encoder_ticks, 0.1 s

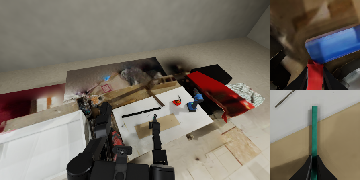R joints -15 8 7 -87 -9 -8 72, 480 -226 36, 47 -1 -88, -3 -100 -1, 8. L joints 55 0 18 25 16 62 -48, 582 297 18, 10 14 -99, 96 -28 6, 23. Camera -57 -63 1210, 64 4 -77, 7 -100 1
1879,2141,2132,1064,1947,1957,2872,8,2673,2048,2249,2327,2228,2759,1497,23

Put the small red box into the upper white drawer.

1880,2139,2133,1061,1949,1956,2875,0,2676,2048,2246,2320,2231,2761,1501,0
